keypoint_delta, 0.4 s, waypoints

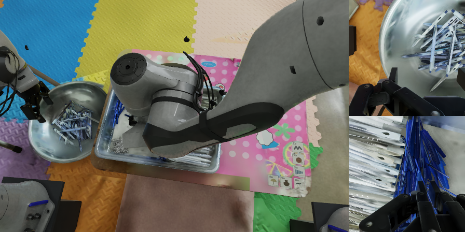R -94 670 221, 1 100 1, -100 1 -7, 14. L -526 763 316, 5 94 -34, -8 34 94, 89. Camera 984, -4 93 36, 100 5 0

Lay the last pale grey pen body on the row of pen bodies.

R506467502495501497504501498 L500500500500500501500500501
